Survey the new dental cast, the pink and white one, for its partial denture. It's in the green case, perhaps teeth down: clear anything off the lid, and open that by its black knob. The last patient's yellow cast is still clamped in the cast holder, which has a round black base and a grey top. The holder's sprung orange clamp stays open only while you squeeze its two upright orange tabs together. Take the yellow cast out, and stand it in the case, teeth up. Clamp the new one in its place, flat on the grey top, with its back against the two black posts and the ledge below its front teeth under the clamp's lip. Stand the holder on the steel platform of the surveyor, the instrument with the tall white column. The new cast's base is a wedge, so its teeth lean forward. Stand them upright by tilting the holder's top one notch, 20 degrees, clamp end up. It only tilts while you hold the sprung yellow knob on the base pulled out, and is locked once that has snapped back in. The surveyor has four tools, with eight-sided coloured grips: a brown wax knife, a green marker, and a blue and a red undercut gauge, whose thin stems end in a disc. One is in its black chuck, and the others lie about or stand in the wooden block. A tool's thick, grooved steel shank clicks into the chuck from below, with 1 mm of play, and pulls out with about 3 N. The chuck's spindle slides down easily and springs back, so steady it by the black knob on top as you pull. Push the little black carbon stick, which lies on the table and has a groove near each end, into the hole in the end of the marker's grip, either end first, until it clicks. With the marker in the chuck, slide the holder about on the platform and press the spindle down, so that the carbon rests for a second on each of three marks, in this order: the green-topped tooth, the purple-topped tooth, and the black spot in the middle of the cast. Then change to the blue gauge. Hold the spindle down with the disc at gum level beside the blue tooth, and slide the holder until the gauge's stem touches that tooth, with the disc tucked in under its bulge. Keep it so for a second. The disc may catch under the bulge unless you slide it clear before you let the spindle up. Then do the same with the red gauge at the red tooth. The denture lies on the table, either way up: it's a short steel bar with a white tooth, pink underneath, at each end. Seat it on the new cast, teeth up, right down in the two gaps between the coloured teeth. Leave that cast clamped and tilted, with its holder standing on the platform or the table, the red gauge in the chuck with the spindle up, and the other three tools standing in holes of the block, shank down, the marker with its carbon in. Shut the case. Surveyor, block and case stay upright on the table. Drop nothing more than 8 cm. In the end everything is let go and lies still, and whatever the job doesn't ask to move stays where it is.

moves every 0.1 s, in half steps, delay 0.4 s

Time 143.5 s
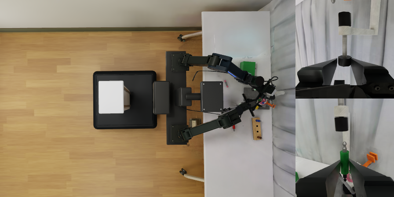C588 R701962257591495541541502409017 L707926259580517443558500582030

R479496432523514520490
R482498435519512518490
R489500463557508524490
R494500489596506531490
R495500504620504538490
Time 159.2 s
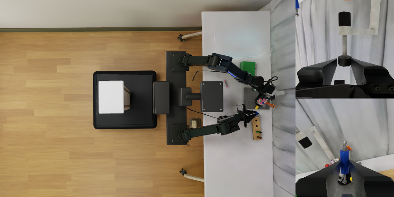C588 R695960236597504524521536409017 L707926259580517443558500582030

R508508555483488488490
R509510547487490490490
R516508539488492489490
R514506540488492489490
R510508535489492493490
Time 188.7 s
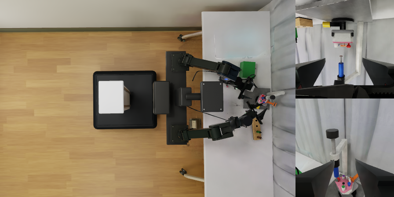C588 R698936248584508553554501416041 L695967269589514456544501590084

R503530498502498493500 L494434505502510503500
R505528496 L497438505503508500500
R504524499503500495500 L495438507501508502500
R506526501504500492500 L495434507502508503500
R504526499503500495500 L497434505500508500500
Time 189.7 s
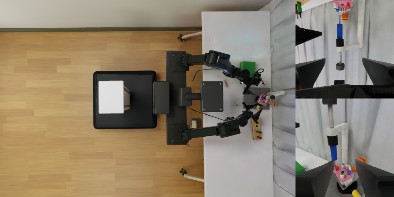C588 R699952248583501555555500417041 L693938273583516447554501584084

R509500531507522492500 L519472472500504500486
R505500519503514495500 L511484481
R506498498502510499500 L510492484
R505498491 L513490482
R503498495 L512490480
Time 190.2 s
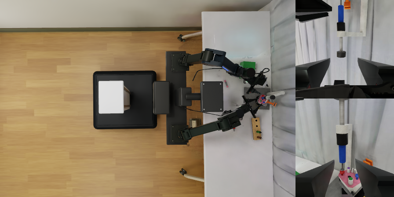C588 R700955257588493546546500411041 L695926271581517443558500582061

R503498495 L510490484
R503498495 L512490486
R502498496 L512490486
L512492486
L508492488
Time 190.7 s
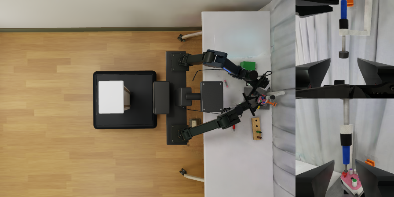C588 R700955259590491542542500409041 L697926267580518442559500581060

L505490493
L503490498
L502490499
L502490499
L502490499
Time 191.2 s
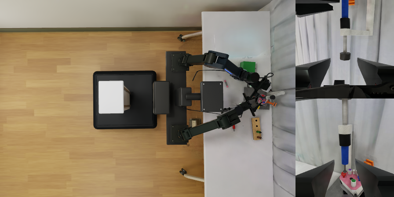C588 R700955258591491541541500409041 L700926265580518442559500581060

L500492497
L499494498
L500496500
L500496500
L500496500
hold
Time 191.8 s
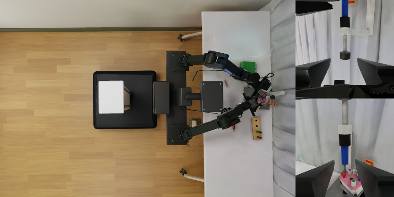C588 R700955258591491541541500409041 L700925264580518443558500581060

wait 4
L514500489
L528502480
L520510484
R511500504 L516520488
R519498508 L520516487
R520498509 L520516484
R513506507 L513516487
R512508506 L505516493501500504460
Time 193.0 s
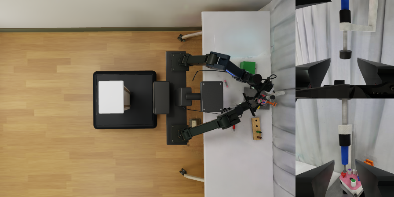C588 R700955258591491541541500409041 L704923262580515442558500581060

R513506507 L502514499501500504460
R515504506 L500514500501500504470
R515504506 L499514498502502503487
R513504507 L499514498502502503487
R509506505500498500467 L499512498502502503487
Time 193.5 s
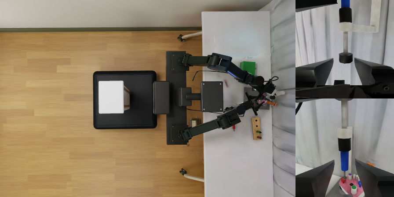C588 R704954260591491541541500409041 L707924260580516443558500581038

R504508502500500500467 L499512498
R501508502500498500480 L499510498
R500504503500500500491 L499508498
R500502503500500500491 L499506498
R501502502500500500491 L499504498
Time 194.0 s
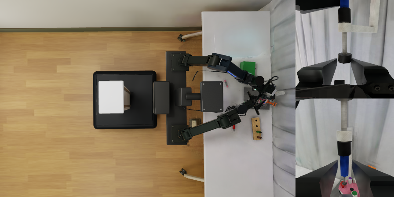C588 R707954261591491541541500409022 L707924260581516443558500582030

hold
hold
hold
hold
hold
hold
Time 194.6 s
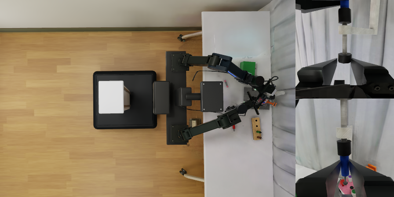C588 R707955261591491541541500409017 L707925260580517443558500582030

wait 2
R500506500
R500516500
R500514500
R500518500
R500522500 L499496498
R500526500 L499496498
R500532500
R500536500498500507490 L499496498
R498542501496500508490 L499496498
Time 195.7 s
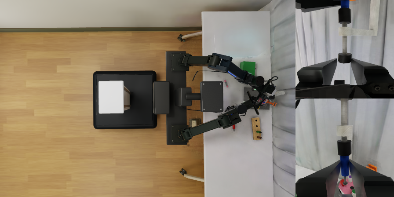C588 R707955261590489541541500409017 L707926260580518443558500581030

R497538500495500509490 L499496498
R497530500495500509490 L499496498
R499506498 L499496498
R499504498
R499504498
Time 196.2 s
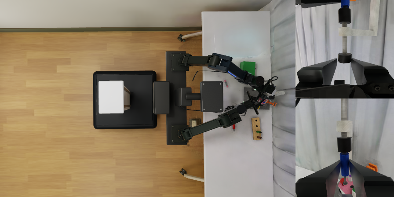C588 R707958261590488541541500409017 L707926260580518443558500581030

R497504500
hold
hold
hold
hold
R478500482502500503490
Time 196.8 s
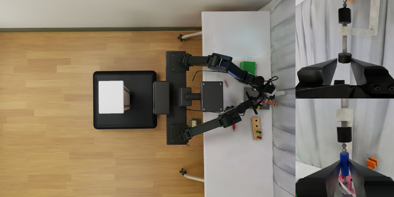C588 R707961261591491541541500409017 L707926260580518443558500581030

R454500462503502508490
R463494466507502505490
R477488455513506507490
R480490439518510513490
R482492430519512518490
R482492430521512517490 L500498500
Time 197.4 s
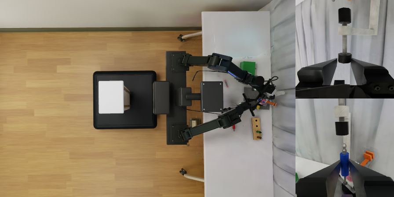C588 R702962257591495541541502409017 L707926260580518443558500581030

R481496428522514518490 L500496500
R483500434521512517490 L500496500
R491498463560508524490 L500494500
R497500490596506531490 L500492500
R497500502620504535490 L500496500
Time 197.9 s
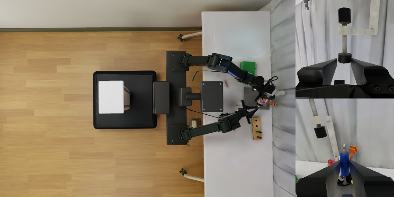C588 R697961243595502533532517407017 L707925260580517443558500581030

R498500501626504536490
R500500500627506537490
R500498500628506536490
R500498500630506537490
R500498500630506537490
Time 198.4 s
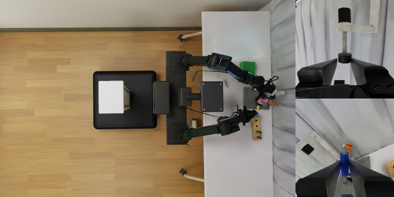C588 R695961236596505528516572432017 L707924260580517443558500582030

R500498500630506537490
R500500500628506536490
R500500500628506536490
R500500500628506536490
R503508490594516525490
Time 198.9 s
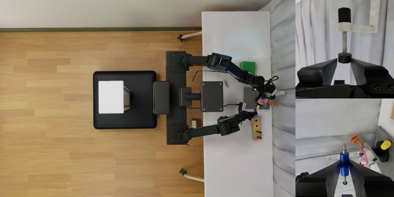C588 R695961236596506528488597522017 L707924260580517443558500582030

R507516479557528514490
R508522475535536508490
R509522473528536506490
R510522471528536503490
R509526470527538502490
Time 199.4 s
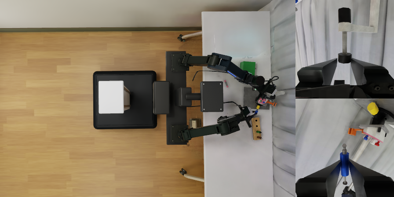C588 R695962235597506525475542587017 L707924260580517443558500582030

R508526471527538502490
R508526471526538500490
R509526470526538500490
R508530468524538498490
R516532469523534497490
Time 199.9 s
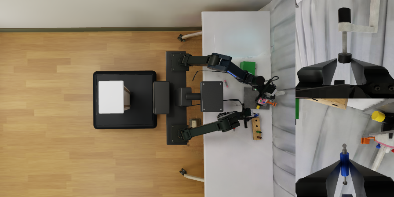C588 R697967230600507498500522597017 L707924260580517443558500582030

R519534469519530495490
R518530475513522497490
R518524481507514499490
R516518485504506499490
R516516488
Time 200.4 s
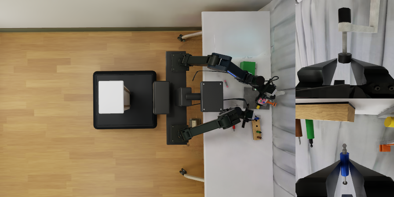C588 R701973224596508473527505596017 L707924260580517443558500581030

R513514490
R513512494
R512514496
R512516493
R511514494
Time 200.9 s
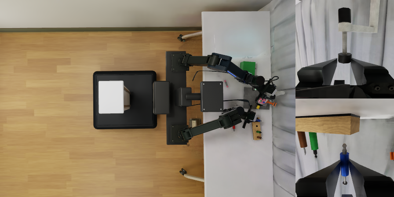C588 R705977220594508466535500594017 L707924260580517443558500581030

R506510495
R502506499
R500506500
R500506500
R500506500
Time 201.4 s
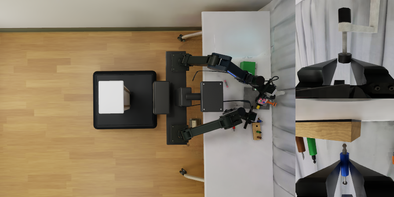C588 R708979219594508466535500594017 L707924260580517443558500581030

R499504498
hold
hold
hold
R500504500
R497508500
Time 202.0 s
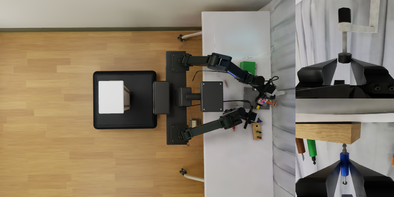C588 R708980219594508466534500594017 L707924260580517443558500581030

R498512501
R498514501
R501508502
R501506502
R500510500
R500508500
R500508500
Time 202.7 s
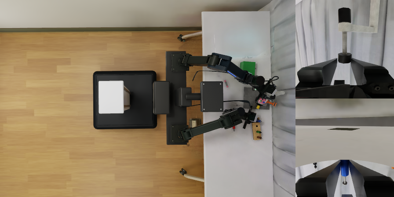C588 R707982219594509466534500594017 L707924260580517443558500581030

R500510500
R500508500
hold
hold
hold
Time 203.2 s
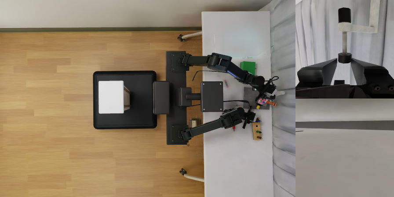C588 R707985219594509466534500594017 L707924260580517443558500581030

hold
R500500500499502498518
R500500500499502498518
R498500501500500500513
hold
hold
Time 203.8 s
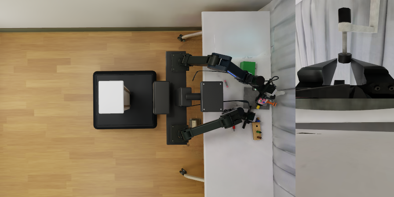C588 R708986219594509466534499594018 L707924260580517443558500581030

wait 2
R472494510
R444490519502498503500
R457486516
R471484508517498505500
R469488494528496516500
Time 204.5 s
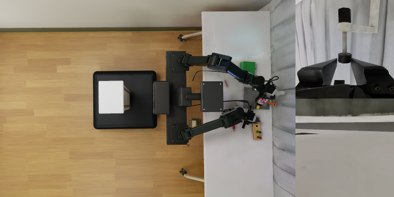C588 R706986219593509465535500594033 L707924260580517443558500581030

R471492492536496523500
R474498493536496525500
R473504491535498528500
R473504491535500528500
R473504491535504528500
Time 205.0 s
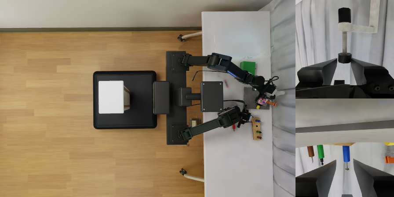C588 R696983222593519470532493594033 L707924260580517443558500581030

R473504491535506528500
R473504491534508529500
R473504491534508529500
R471504492532510531500
R471504492531514532500
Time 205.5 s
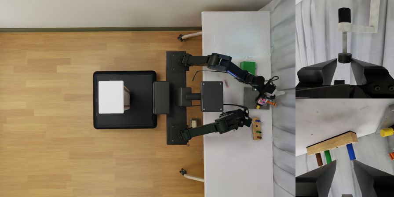C588 R690982220586546479536474590033 L707924260580517443558500581030

R471500492529516530500
R473498491529518530500
R474498490528520532500
R474498493526520530500
R473498491525522531500
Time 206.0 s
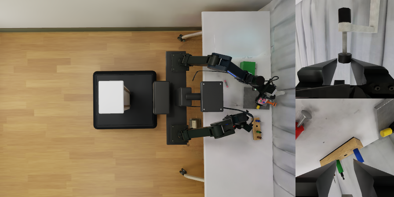C588 R684981219572569487550463578033 L707924260580517443558500581030

R474496493524522530500
R473494491522524531500
R473494491521526532500
R473494491519526531500
R473496491518528532500
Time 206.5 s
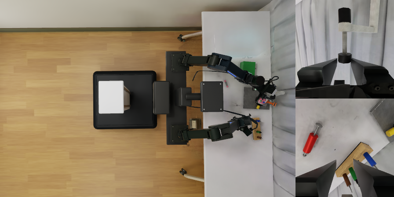C588 R678981217551586494570462561033 L707924260580517443558500581030

R470500491516528533500
R470498491515528534500
R470500491512530534500
R470500491512530534500
R468512489511530533500
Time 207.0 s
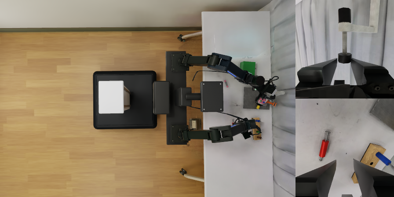C588 R674979216530595501587472540033 L707924260580517443558500581030

R468524489509530534500
R477532493504520525500
R485530497502510512500
R495522497500504503500
R498520497
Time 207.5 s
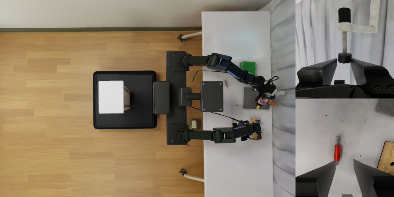C588 R669980215507599507598492517033 L707924260580517443558500581030

R498518497
R495518497
R495518497498502504500
R495518497
R495512497
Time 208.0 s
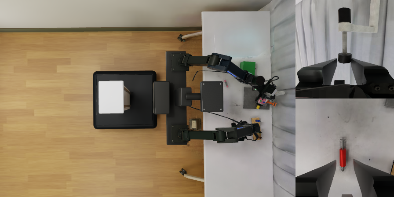C588 R667985214502600509599497511033 L707924260580517443558500581030

R496506498
R496502498
R495502497
R495502497
R493502495
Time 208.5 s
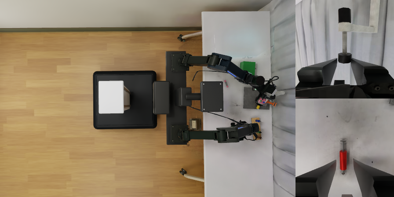C588 R667989214501600509599498511033 L707924260580517443558500581030

R495502497
R498500497
hold
hold
hold
hold
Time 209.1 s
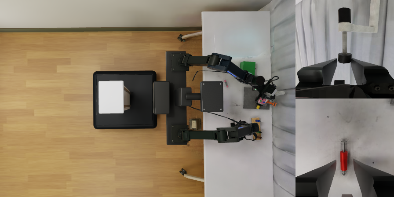C588 R666989214500600509599499510033 L707924260580517443558500581030

R500510500
R500520500
R502524499
R500526500
R500526500
R499526498
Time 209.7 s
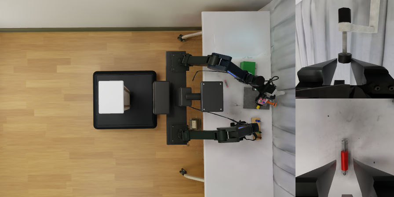C588 R666990214500600508599500510033 L707924260580517443558500581030

R500516500
R500508500
R500502500500500500474
R498502501500500500474
R498502501500500500486
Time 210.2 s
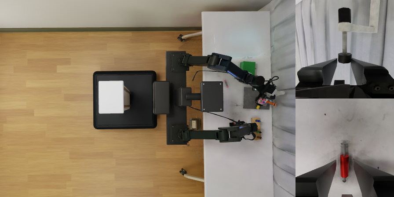C588 R666995214499600508599500510033 L707924260580517443558500581030

R500502500500500500492
R498500501500500500492
R498500501500500500492
hold
hold
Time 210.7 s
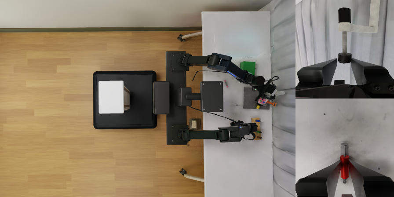C588 R666996214500600508599500510016 L707924260580517443558500581030

R500484500
R500466500
R500452500
R503446500
R502464499
R502482499
R502494499
R502494499
R503494500
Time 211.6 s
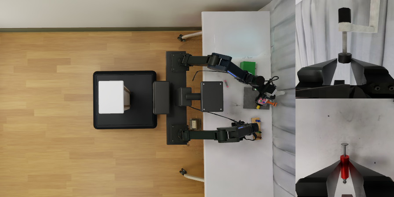C588 R666989214499600508599500510016 L707924260580517443558500581030

R504494499
R502494499
R502496499
hold
hold
hold
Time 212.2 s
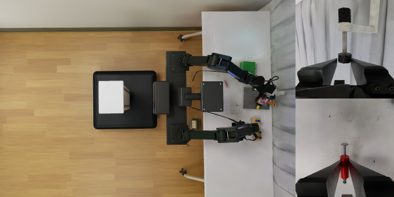C588 R666988214499600508600500510016 L707924260580517443558500581030

R506494508500488490490
R512488516502474480490
R519486521500466474490
R520486522500464472490
R522486524499464470490
R522486524496464470490
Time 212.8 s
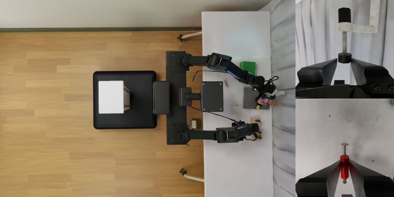C588 R666987214502600508599497514016 L707924260580517443558500581030

R524484524495466468490
R523484523495466468490
R525482521493466469490
R526482523492466468490
R526482523491466466490
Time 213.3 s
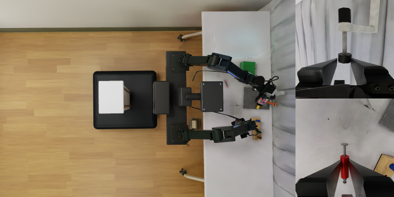C588 R669984219520597511589477539016 L707924260580517443558500581030

R526482523491466466490
R529480523490468465490
R527478524490468465490
R527476524490468465490
R527474524489468463490
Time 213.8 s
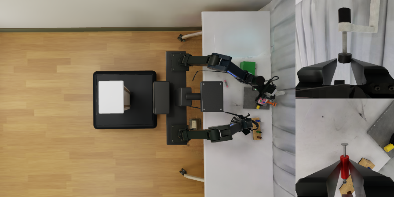C588 R672981224538592513570462561016 L707924260580517443558500581030

R528474526486470463490
R528474526486470463490
R528472526486472463490
R528472526486472460490
R527470527486474460490
